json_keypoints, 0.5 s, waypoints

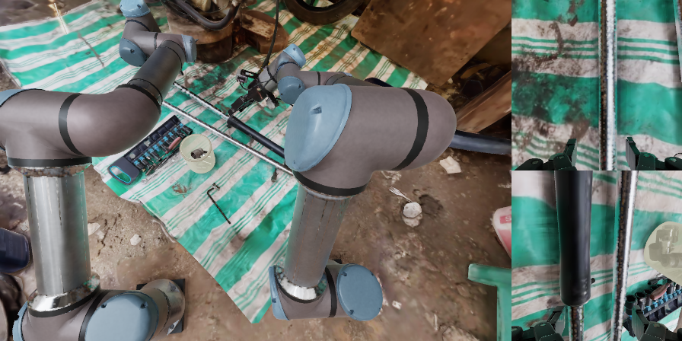R 653 -12 97, -4 66 -75, -65 55 51, 72. L 874 233 77, 15 -13 -98, -72 66 -20, 56. Camera 82 11 766, 41 -11 -91, -11 -99 7
{"right": {"points": [657.7, -90.8, 187.9, 683.3, -37.5, 73.8, 623.1, 13.4, 121.2]}, "left": {"points": [856.1, 249.0, 194.6, 846.5, 258.5, 69.5, 901.5, 208.3, 84.5]}}

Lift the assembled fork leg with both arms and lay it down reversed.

{"right": {"points": [657.3, -92.4, 183.5, 683.2, -39.3, 69.4, 623.2, 12.1, 116.8]}, "left": {"points": [855.5, 248.2, 191.9, 845.6, 257.7, 66.8, 900.5, 207.6, 81.6]}}
